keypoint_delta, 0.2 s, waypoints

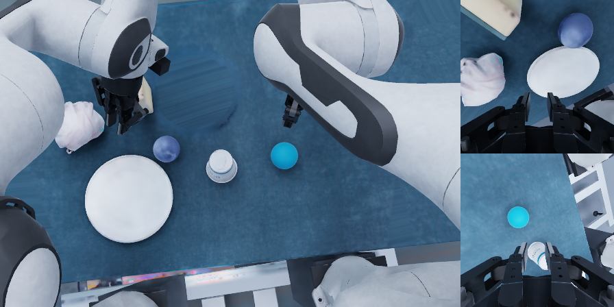R 114 749 249, -9 93 -35, -30 -36 -88, 24. L -234 831 258, -27 85 -46, 77 -9 -63, 24. Camera 994, 0 97 22, 100 0 0

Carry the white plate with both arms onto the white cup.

R471511499497495484494495496 L472496475531509507519512505
